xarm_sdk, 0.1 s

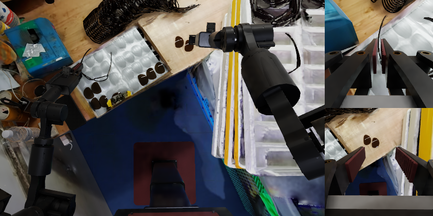R 571 -142 286, 37 -3 -93, -8 -100 0, 56. L 549 397 62, 64 -13 -75, -17 -99 3, 6. Camera 225 29 1141, 11 -1 -99, -2 -100 1
right.set_servo_cartesian([571.3, -141.9, 285.6, 179.8, -21.8, -4.2])
right.set_gripper_position(557)
left.set_servo_cartesian([548.7, 396.7, 62.1, 177.4, -40.9, -7.8])
left.set_gripper_position(56)

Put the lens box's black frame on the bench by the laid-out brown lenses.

right.set_servo_cartesian([571.4, -141.8, 285.6, 179.8, -21.8, -4.2])
right.set_gripper_position(552)
left.set_servo_cartesian([547.4, 393.2, 75.0, 177.0, -41.0, -7.5])
left.set_gripper_position(0)
